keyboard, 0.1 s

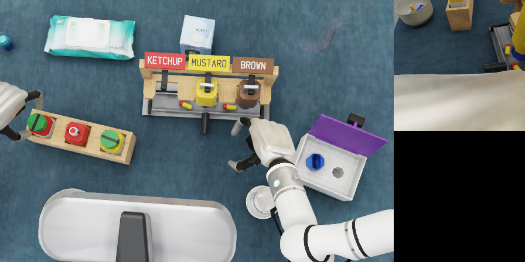R 79 1004 149, -78 62 -2, 11 18 98, 56, tips -21 88 129, -33 139 146, -32 81 87, -42 81 67, -56 83 55. L -340 981 205, 37 92 -14, 37 0 93, 47, tips -3 90 126, 12 135 147, 18 80 84, 35 78 77, 50 82 63. Camera 1124, 0 98 18, 100 0 0

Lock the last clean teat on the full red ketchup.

R> d12 f3 e4 l1 x3 L> z7
